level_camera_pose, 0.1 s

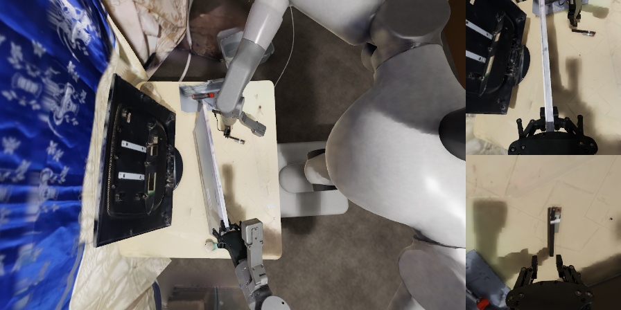R -15 781 266, 0 100 0, -29 0 -96, 31. L -22 596 -97, -39 69 61, 92 34 19, 12. Camera 839, 0 98 20, 100 0 0
R496695316500600500471500404031 L494649226461569561592534519012

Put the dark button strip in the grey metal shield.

R497696315500600500471500404030 L495649226462569561592534519000
